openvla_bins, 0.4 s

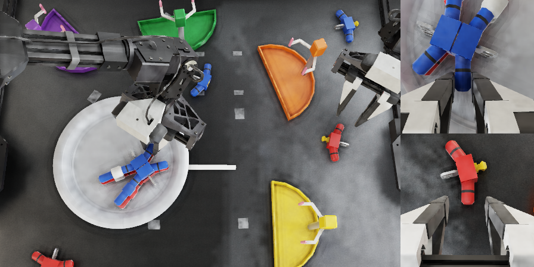R 285 -33 797, -34 75 56, -85 -50 15, 33. L -93 27 789, -29 68 67, -85 -51 14, 14. Camera 802, 0 -28 -96

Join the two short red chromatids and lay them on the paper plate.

128 128 128 128 128 128 135 128 127 127 128 128 127 95
